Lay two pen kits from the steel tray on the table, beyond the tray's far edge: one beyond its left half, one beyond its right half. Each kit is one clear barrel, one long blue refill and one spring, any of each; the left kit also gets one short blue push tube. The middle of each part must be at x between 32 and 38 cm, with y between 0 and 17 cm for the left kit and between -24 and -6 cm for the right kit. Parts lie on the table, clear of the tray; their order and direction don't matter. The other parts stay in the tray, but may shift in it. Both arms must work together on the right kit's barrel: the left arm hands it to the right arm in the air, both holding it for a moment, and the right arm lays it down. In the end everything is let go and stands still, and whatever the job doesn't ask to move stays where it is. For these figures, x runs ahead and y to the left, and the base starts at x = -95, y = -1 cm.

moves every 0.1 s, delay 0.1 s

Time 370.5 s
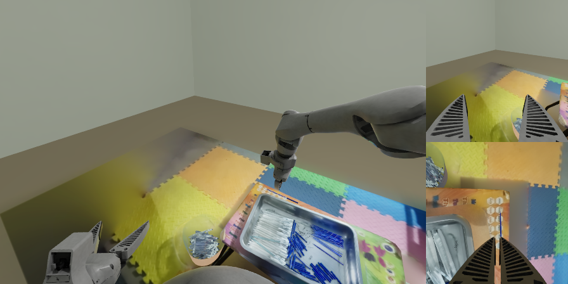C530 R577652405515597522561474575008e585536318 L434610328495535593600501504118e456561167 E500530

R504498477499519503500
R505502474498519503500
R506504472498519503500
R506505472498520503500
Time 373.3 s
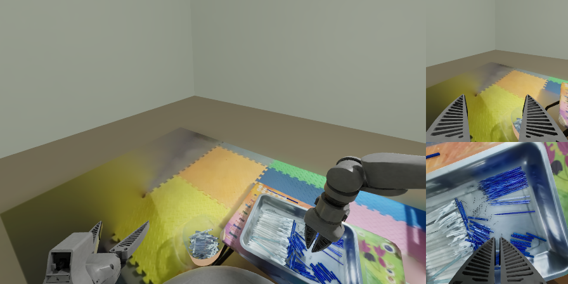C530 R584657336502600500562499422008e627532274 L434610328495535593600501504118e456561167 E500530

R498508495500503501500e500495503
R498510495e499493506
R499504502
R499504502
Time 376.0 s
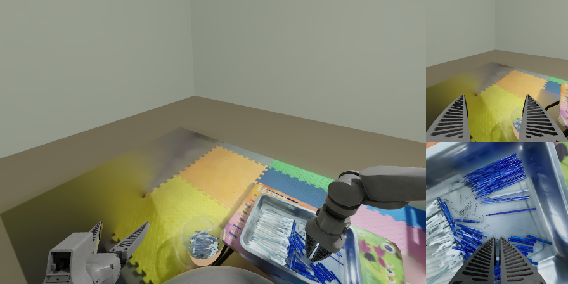C530 R586666333501600500560500420008e627533275 L434610328495535593600501504118e456561167 E500530

R499501502
hold
hold
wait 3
R499500500500499500495
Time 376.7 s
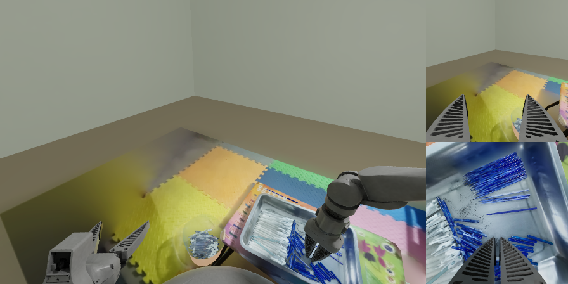C530 R585667334501600500560500420008e627533275 L434610328495535593600501504118e456561167 E500530

R499500500500499500495
hold
hold
hold
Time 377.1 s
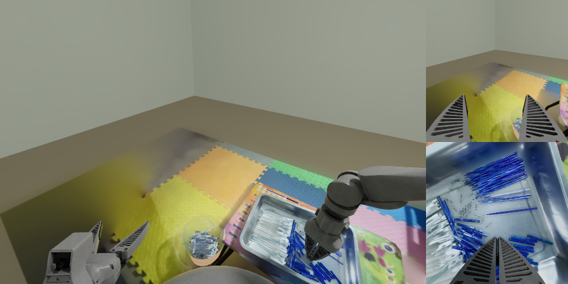C530 R585667334501600500560500420002e627533275 L434610328495535593600501504118e456561167 E500530

hold
R500497500
R500492500
R500481501
R500472501
R499479503
R498491504
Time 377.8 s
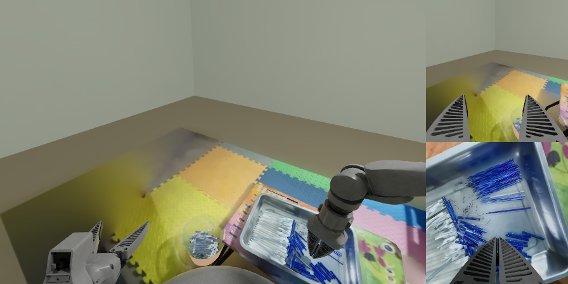C530 R586660333501600500561499420002e627531273 L434610328495535593600501504118e456561167 E500530

R499498501
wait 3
R499498503500497500500
R499498506500494500500
R499496513500488499500
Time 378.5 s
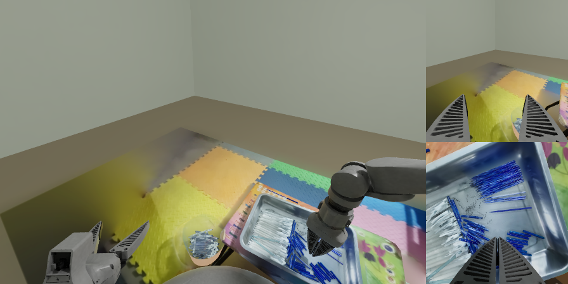C530 R585659334501600500563499422002e627531273 L434610328495535593600501504118e456561167 E500530

R499496517500484498500
R498496518501482497500
R498497518500481497500
R497497519500480498500e488487526
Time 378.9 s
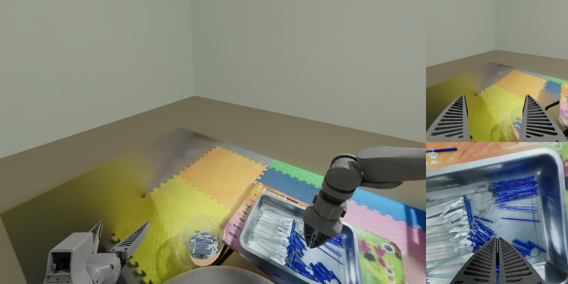C530 R585657340503600501578498437002e625528280 L434610328495535593600501504118e456561167 E500530

R497497519500480498500
R498495519500480497500
R497494520501481497500
R497497518500481498500
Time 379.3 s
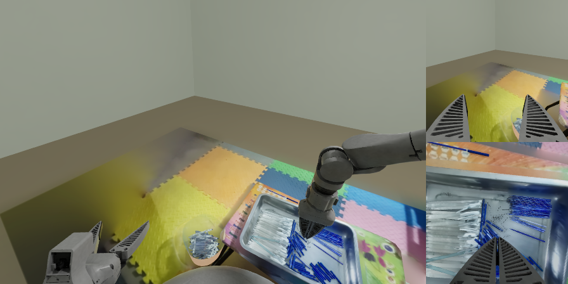C530 R584655348506600502592495461002e620524289 L434610328495535593600501504118e456561167 E500530

R496497518500481498500
R497497518500480497500
R496497518499480498500
R496497518499481498500
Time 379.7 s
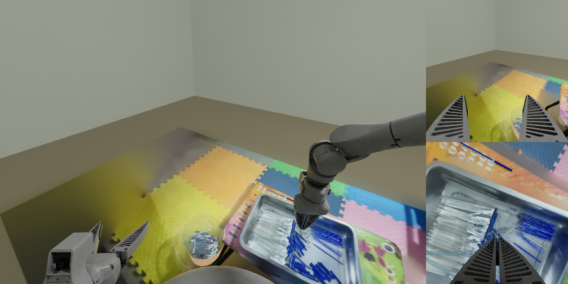C530 R583653355509600505599492488002e615522296 L434610328495535593600501504118e456561167 E500530

R496498518500481498500
R495499518500481498500
R496499518499481497500
R495498521499481497500
